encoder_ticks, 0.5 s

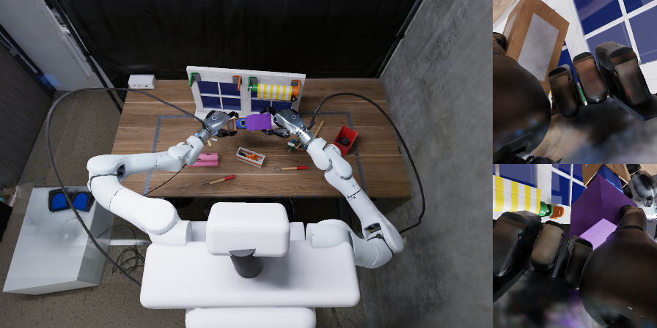R joints -60 -52 -7 -130 -18 1 10, 513 -53 334, 31 72 -62, -84 -9 -53, 59, tips -29 -128 246, -28 -202 247, -5 -142 145, 20 -138 143, 37 -147 131. L joints -29 65 123 -117 5 22 33, 593 78 196, 37 -46 -81, 89 -6 45, 53, tips -47 136 233, -48 202 231, -20 155 132, 0 156 130, 15 166 116. Camera -180 -10 1308, 46 2 -89, 2 -100 -2
1365,1455,1972,570,1842,2058,2165,59,-29,-128,246,-28,-202,247,-5,-142,145,20,-138,143,37,-147,131,1720,2783,3444,716,2102,2294,2427,53,-47,136,233,-48,202,231,-20,155,132,0,156,130,15,166,116

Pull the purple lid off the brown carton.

1454,1449,1907,634,1850,1982,2263,36,-29,-128,246,-28,-202,247,-5,-142,145,21,-138,143,37,-147,131,1700,2850,3438,810,2132,2060,2459,30,-47,136,233,-49,202,231,-20,155,132,0,156,130,15,166,116
